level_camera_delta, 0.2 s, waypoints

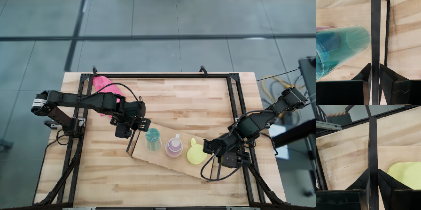R 267 850 122, -13 90 -42, -96 0 29, 10. L -103 849 277, 32 94 -9, -90 34 29, 10. Camera 1038, 0 91 42, 100 0 0

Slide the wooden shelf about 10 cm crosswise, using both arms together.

R492503478497500500490 L493504478499501498490
